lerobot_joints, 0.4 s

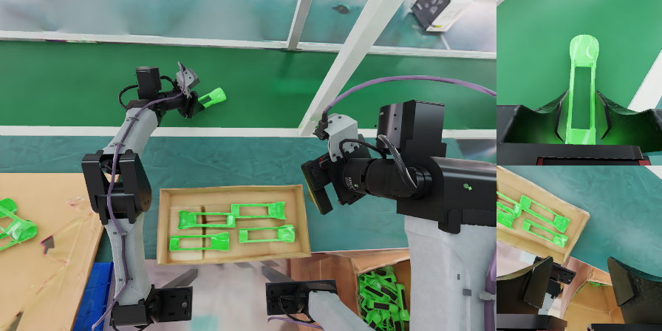R joints -6 81 97 -84 -13 -31, 262 -214 263, 38 19 -90, 47 -88 1, 86. L joints 1 150 123 -13 48 33, 633 108 42, 53 -73 -42, -82 -58 -3, 39. Camera 148 -3 701, 35 -8 -93, -3 -100 8
{"right_j1.pos": -5.7, "right_j2.pos": 81.2, "right_j3.pos": 97.1, "right_j4.pos": -84.1, "right_j5.pos": -13.4, "right_j6.pos": -31.2, "right_grip.pos": 99, "left_j1.pos": 0.9, "left_j2.pos": 149.7, "left_j3.pos": 122.9, "left_j4.pos": -12.6, "left_j5.pos": 48.2, "left_j6.pos": 32.8, "left_grip.pos": 45}

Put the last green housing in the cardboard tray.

{"right_j1.pos": -9.6, "right_j2.pos": 86.1, "right_j3.pos": 111.2, "right_j4.pos": -87.0, "right_j5.pos": -4.7, "right_j6.pos": -10.1, "right_grip.pos": 100, "left_j1.pos": -6.2, "left_j2.pos": 117.5, "left_j3.pos": 94.8, "left_j4.pos": -12.9, "left_j5.pos": 44.4, "left_j6.pos": 27.4, "left_grip.pos": 0}
